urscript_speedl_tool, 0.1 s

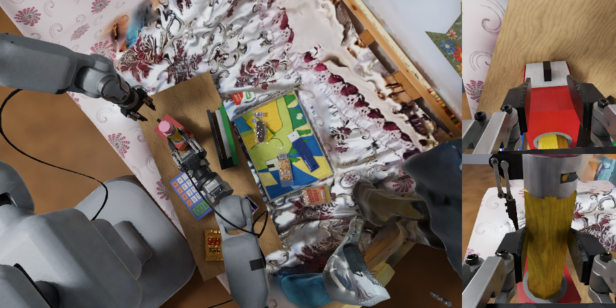R -185 1116 112, -58 30 76, 79 0 61, 36. L -272 1192 182, 25 95 -19, 63 0 78, 34. Camera 1390, -1 100 5, 100 1 0

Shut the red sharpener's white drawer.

speedl(in_tool([0.004, 0.000, -0.002, 0.00, 0.00, 0.00]), a=5) # right
rq_move(255) # right
speedl(in_tool([0.000, 0.000, 0.000, 0.00, 0.00, 0.00]), a=5) # left
rq_move(170) # left
